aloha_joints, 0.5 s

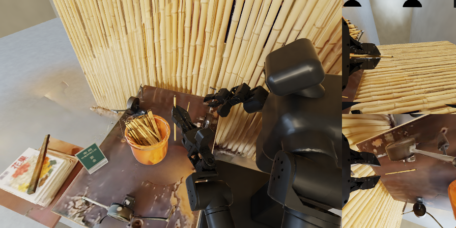R joints 42 -22 14 -154 116 36 84, 281 -319 152, 55 -39 -74, 79 -4 61, 32. L joints -6 59 -40 -140 33 -3 17, 387 4 354, 71 -68 16, -68 -73 -11, 9. Camera 251 476 840, 22 -66 -72, -95 -32 0
[-0.112, 1.028, -0.706, -2.451, 0.569, -0.058, 0.302, 0.08, 0.729, -0.389, 0.250, -2.695, 2.031, 0.627, 1.472, 0.29]

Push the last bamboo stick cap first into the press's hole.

[-0.191, 0.819, -0.670, -2.443, 0.500, 0.194, 0.528, 0.00, 0.729, -0.389, 0.250, -2.695, 2.031, 0.627, 1.472, 0.30]
